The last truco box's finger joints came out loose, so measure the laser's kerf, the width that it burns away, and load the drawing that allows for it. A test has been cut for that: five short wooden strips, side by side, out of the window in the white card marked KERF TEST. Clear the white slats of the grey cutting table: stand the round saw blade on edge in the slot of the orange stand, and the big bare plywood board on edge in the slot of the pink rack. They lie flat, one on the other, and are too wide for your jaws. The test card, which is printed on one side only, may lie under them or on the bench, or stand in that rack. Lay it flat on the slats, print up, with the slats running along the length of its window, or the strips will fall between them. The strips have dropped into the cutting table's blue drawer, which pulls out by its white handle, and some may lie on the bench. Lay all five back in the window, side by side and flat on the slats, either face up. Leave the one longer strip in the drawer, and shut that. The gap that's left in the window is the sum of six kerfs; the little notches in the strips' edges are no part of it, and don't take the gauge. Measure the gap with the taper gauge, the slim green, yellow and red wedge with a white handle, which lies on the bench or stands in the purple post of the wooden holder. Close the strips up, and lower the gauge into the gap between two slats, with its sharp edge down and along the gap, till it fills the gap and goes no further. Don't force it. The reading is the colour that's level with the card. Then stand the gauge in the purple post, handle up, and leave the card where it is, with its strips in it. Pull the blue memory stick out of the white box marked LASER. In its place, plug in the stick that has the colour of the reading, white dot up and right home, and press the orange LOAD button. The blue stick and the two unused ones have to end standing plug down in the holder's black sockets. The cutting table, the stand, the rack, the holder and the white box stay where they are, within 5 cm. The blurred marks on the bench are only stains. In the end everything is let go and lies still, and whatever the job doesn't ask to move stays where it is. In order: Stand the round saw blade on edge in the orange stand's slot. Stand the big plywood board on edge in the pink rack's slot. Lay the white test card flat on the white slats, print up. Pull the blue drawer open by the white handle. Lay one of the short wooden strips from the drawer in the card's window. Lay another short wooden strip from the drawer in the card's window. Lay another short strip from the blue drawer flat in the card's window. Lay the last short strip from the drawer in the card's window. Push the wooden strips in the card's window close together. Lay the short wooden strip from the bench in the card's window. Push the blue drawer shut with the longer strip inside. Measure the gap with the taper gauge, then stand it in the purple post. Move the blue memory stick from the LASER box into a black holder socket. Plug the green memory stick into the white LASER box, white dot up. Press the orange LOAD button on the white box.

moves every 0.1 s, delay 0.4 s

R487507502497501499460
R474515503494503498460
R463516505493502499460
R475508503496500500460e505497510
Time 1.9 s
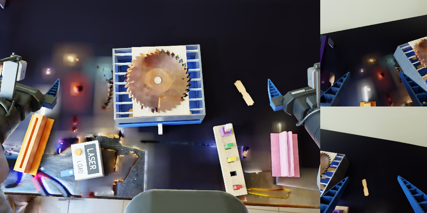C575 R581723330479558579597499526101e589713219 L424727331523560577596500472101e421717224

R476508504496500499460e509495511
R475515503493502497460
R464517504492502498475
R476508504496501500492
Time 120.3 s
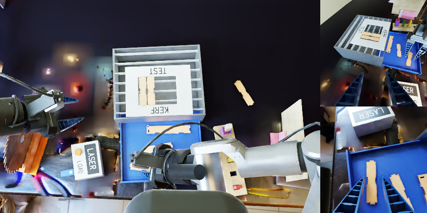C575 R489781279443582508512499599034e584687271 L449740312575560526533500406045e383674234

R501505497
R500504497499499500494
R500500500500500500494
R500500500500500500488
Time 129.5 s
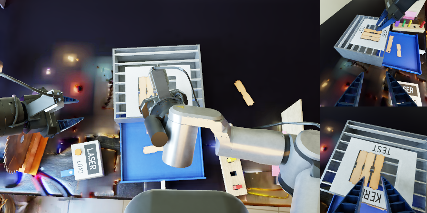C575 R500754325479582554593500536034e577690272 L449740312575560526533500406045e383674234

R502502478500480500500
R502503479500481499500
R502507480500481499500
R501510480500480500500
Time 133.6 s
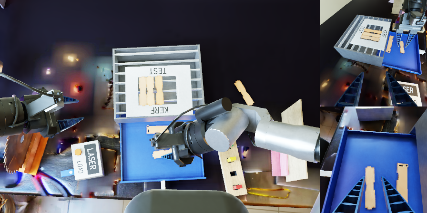C575 R503779290443582490482500598034e589682271 L449740312575560526533500406045e383674234

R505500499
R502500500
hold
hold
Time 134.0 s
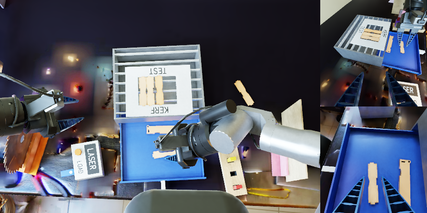C575 R506779289444582490482500598034e592683269 L449740312575560526533500406045e383674234

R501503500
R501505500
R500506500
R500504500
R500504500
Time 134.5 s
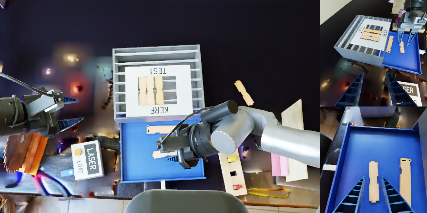C575 R506779289444582490482500598034e592683269 L449740312575560526533500406045e383674234

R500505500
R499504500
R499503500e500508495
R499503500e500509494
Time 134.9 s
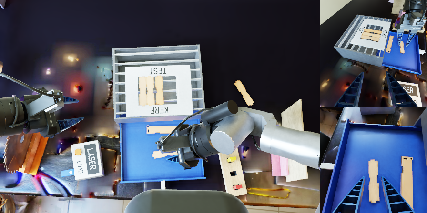C575 R507781289444582490482500598034e592684268 L449740312575560526533500406045e383674234

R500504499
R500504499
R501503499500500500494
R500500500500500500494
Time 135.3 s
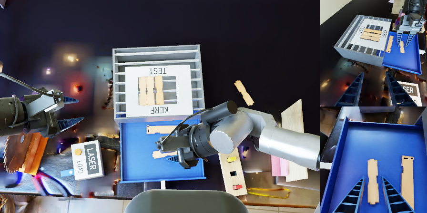C575 R506783289444582490482500598034e591686267 L449740312575560526533500406045e383674234

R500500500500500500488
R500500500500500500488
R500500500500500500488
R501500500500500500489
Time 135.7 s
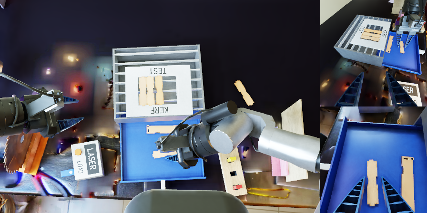C575 R506783290443582490483499598031e591687267 L449740312575560526533500406045e383674234

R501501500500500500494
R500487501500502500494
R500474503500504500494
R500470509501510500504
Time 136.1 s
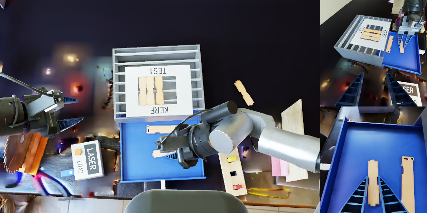C575 R506783290443582490483499598020e591687267 L449740312575560526533500406045e383674234

R501474512501516499500
R501475511501517500500
R500475511501517500500e513494492
R500475512501518500500e512500490
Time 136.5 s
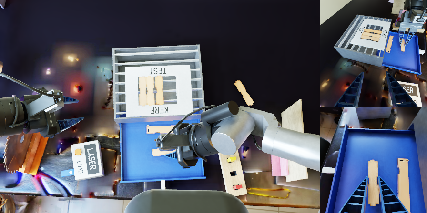C575 R506777291442582494489500599020e594684267 L449740312575560526533500406045e383674234

R499475511500519501500
R500477510500518501500
R500479511500518500500
R500481511500518500500
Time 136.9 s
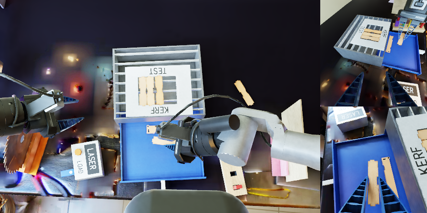C575 R506767296444582509516499599020e599679266 L449740312575560526533500406045e383674234

R498482511501518500500
R498483512501518500500
R497483513500518501500
R498486518500519501500
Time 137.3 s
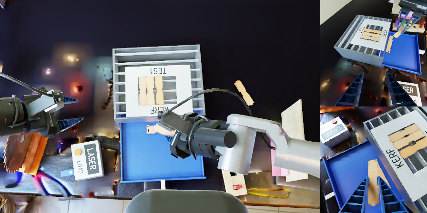C575 R506758301449582525543500590020e601681262 L449740312575560526533500406045e383674234

R498489521500519501500
R498494522500518500500
R498499523501518500500
R497501523501519500500
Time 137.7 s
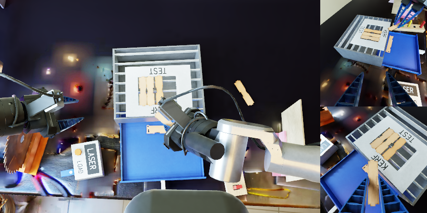C575 R507751307458582538566499575020e598685262 L449740312575560526533500406045e383674234

R498503521500519500500
R498504521500518500500
R499506522500519500500
R498507521500519500500
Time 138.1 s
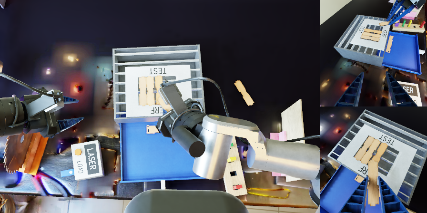C575 R507750316470582549584499554020e590690265 L449740312575560526533500406045e383674234

R498506519500516500500
R498504513501511500500
R499504511501509500500
R499505509500509500500
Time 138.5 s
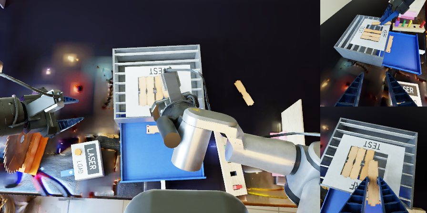C575 R507753325485582555596499528020e580695267 L449740312575560526533500406045e383674234

R500504509500508500500
R500502507500506500500
R500503504
R499504503
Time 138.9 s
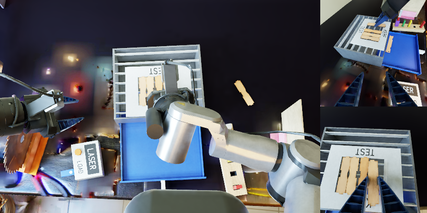C575 R507755330494582557599499511020e572697268 L449740312575560526533500406045e383674234

R499505502
R500506500
R500506499
R500504499
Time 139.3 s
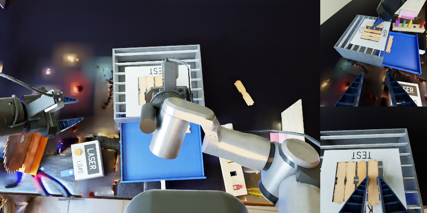C575 R507757332498582557600499504020e568698269 L449740312575560526533500406045e383674234

hold
hold
hold
R498500500
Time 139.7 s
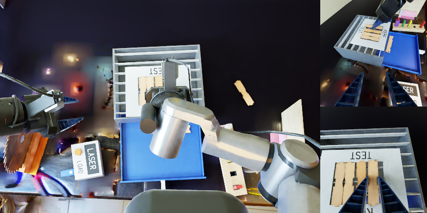C575 R507759333498582557600499504020e568698268 L449740312575560526533500406045e383674234

R498500499
hold
hold
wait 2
R500499501
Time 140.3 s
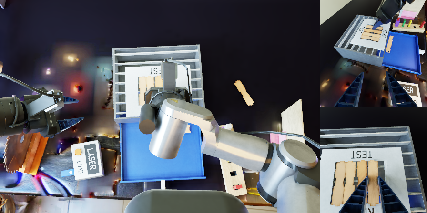C575 R506759333498582557600500504020e567699268 L449740312575560526533500406045e383674234

R500498501
R500498501
hold
hold
hold
R500498500
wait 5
R500500501
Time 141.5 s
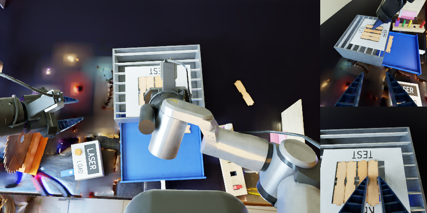C575 R506758332498582557600499504020e567698268 L449740312575560526533500406045e383674234

R501500501
hold
hold
hold
hold
R500500500500500500514
R500500500500500500506
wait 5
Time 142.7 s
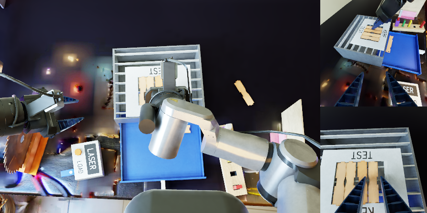C575 R506758333498582557600499504028e567698269 L449740312575560526533500406045e383674234

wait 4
R503498501500500500494
R506496503500500500494
R510497505501500500488
R512499505501500500488
R509504503500500500490
R504507501499500500493
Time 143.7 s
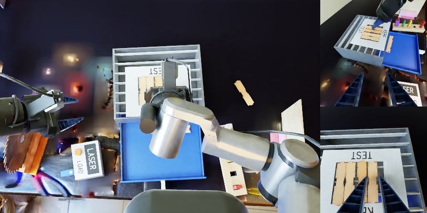C575 R507758333498582557600499504023e568698269 L449740312575560526533500406045e383674234

R502508499499500500495
R501508499
R498506499
R495504498
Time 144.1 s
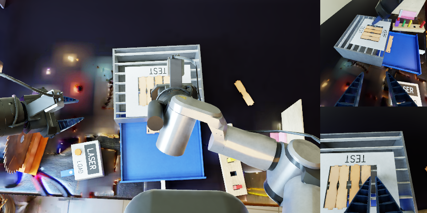C575 R511758335498581558600499505005e571697268 L449740312575560526533500406045e383674234

R492502498
R493501498
R493500499
R493500499
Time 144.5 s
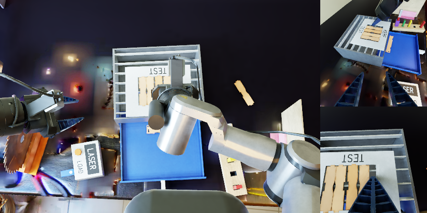C575 R511760335498582557600499504000e571698268 L449740312575560526533500406045e383674234

R495500499
R498501499
hold
hold
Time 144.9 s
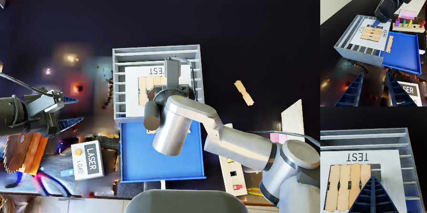C575 R508760335498582557600500504000e569698268 L449740312575560526533500406045e383674234

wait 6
R507490500500498500500
R514480501499496500500
R528484505498495500534
R535492506498494500534
R538499504498494499524
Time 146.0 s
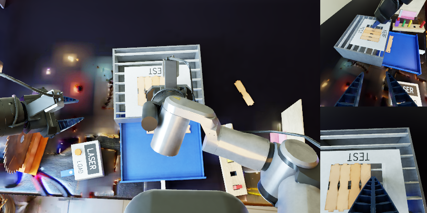C575 R508760334497582557600500505000e569698268 L449740312575560526533500406045e383674234

R537500503498494499506
R538500504498494499500
R537500504498495499500
R537503504498495500500
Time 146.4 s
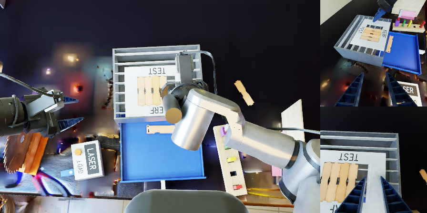C575 R518755335493584554599499514031e580694268 L449740312575560526533500406045e383674234

R537506504497494500500
R538508503497495499500
R536511504498495499500
R535515503498494499500
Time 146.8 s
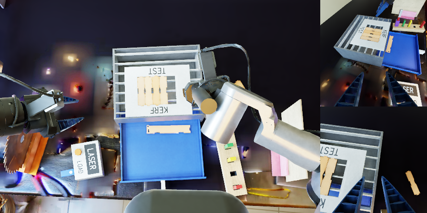C575 R531756335488586550597499524034e592689264 L449740312575560526533500406045e383674234

R534516502498495498500
R533520502497495498500
R531523502497494499500
R531523502498495499500
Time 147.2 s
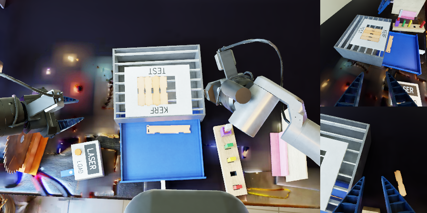C575 R544759336484587546594500534034e601684260 L449740312575560526533500406045e383674234

R526522500498496499500
R523520500498497499500
R519516501498497499500
R514513500498497499500
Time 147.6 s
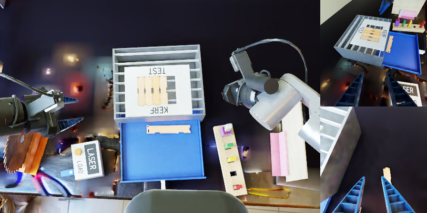C575 R556767337481589541590500543034e604682258 L449740312575560526533500406045e383674234

R510510501
R506506502500499500500
R503506501
R501507500
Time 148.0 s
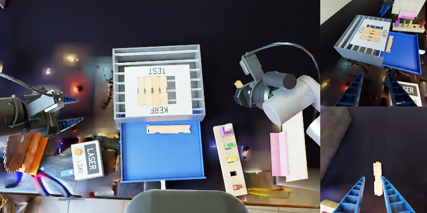C575 R564775337480591537588500548034e604683258 L449740312575560526533500406045e383674234

R500507499
R501507499
R501507499
R501507499
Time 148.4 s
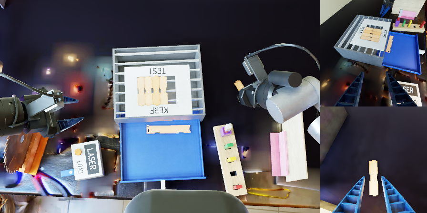C575 R567778338479591537587500549034e603684258 L449740312575560526533500406045e383674234

R501506499
R501503499
hold
hold
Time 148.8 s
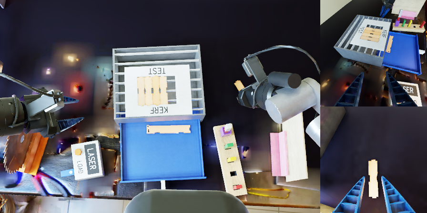C575 R567780338479591537587500549034e602685258 L449740312575560526533500406045e383674234

hold
R500503499
R499505500
R499507500
R500505500
R500505500
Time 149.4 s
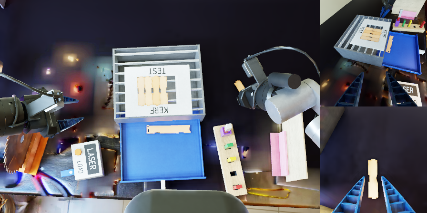C575 R567781338479591537587500549034e602686258 L449740312575560526533500406045e383674234

R500506500
R500505499
R500504499
R500503500
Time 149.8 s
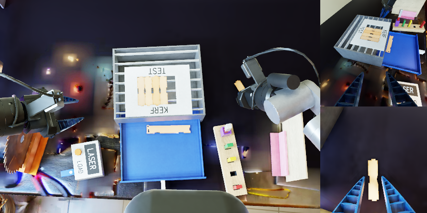C575 R567783338479591537587500549034e601687259 L449740312575560526533500406045e383674234

R500504500
R500504500
R500502499500500500494
R500500500500500500494
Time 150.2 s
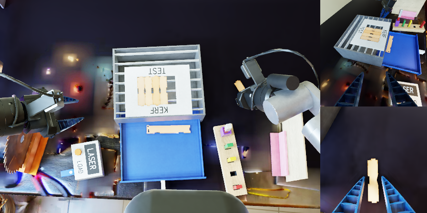C575 R567785338479591537587500549034e600687259 L449740312575560526533500406045e383674234

R500500500500500500488
R500500500500500500488
R500500500500500500488
R500500500500500500489
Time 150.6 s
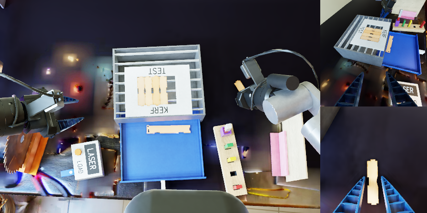C575 R567785338479590537587500549031e599688259 L449740312575560526533500406045e383674234

R500500500500500500489
R497485499500501500494
R493471499500502500494
R481461500501504500494
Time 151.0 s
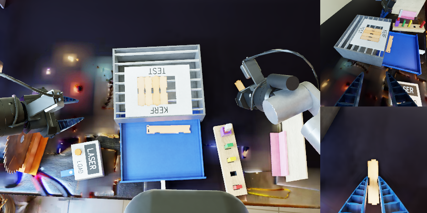C575 R567785338479590537587500549020e600688259 L449740312575560526533500406045e383674234

R469457500501507500504
R460457499501508500500
R460458500501508500500
R461467500502507500500
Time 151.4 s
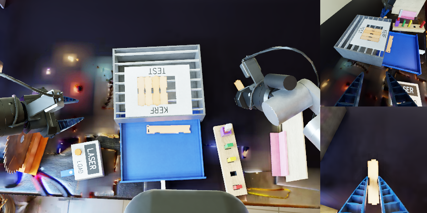C575 R564779337481591537589500546020e602685259 L449740312575560526533500406045e383674234

R464475500502506500500
R466480498501505500500
R464484498501505501500
R462488498500506501500
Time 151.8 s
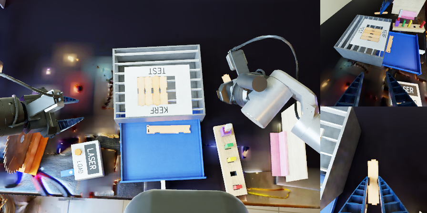C575 R551764336486591539594500534020e601682262 L449740312575560526533500406045e383674234

R463491497500506500500
R463494498501506500500e469512511
R462498497501506500500e466513510
R463499497500506501500
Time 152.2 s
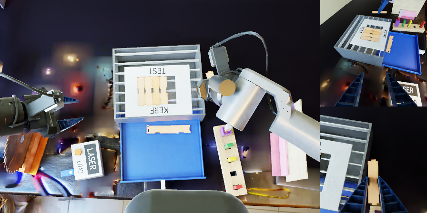C575 R537757335490591541597500524020e594683267 L449740312575560526533500406045e383674234

R477498499500503500500
R483499499500503500500
R484500499500505500500
R481500498500503500500
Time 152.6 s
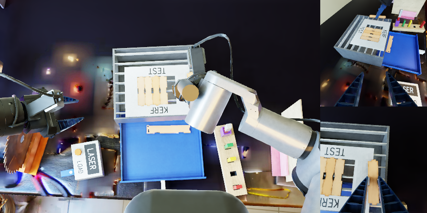C575 R522756334494591542599500514020e582688272 L449740312575560526533500406045e383674234

R485500500501502499500
R488500500501502499500
R490500499500502500500
R494499500
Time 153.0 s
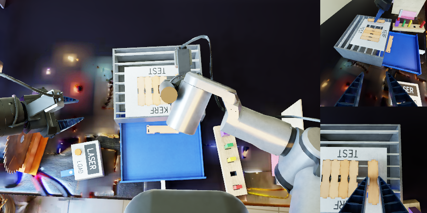C575 R514756333496591542600500509020e574689274 L449740312575560526533500406045e383674234

R497502501
R499504502
R499506501
R500506500
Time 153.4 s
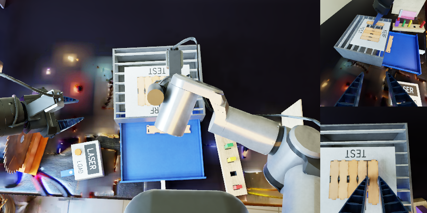C575 R510756332497591542600500506020e569690275 L449740312575560526533500406045e383674234

R500505499
R500502500
hold
hold
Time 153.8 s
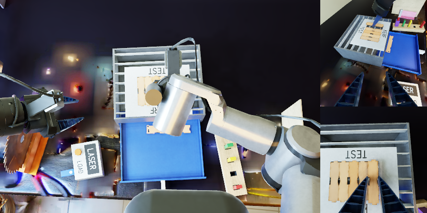C575 R509758333498590543600500506020e568690275 L449740312575560526533500406045e383674234

hold
R500502501
R500503502
R501502501
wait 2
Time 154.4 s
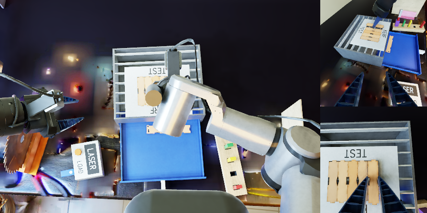C575 R509759333498590542600500506020e568691274 L449740312575560526533500406045e383674234

hold
R500501500500500500514
R500500500500500500506
hold
hold
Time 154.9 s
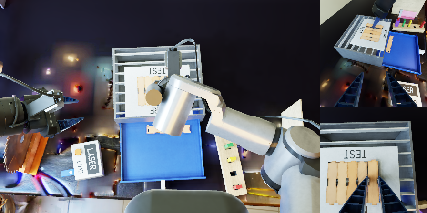C575 R509759333498591542600500506020e568691274 L449740312575560526533500406045e383674234

hold
hold
hold
hold
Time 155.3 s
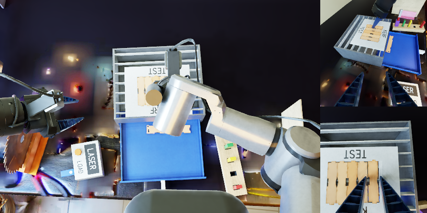C575 R509759333498590543600500506027e568691274 L449740312575560526533500406045e383674234

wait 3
R502495500500500500494
R504491500500500500494
R517492504500501500488
R528496506501501500489
R532500506500501500491
R527501503500500500493
R521499504500500500495
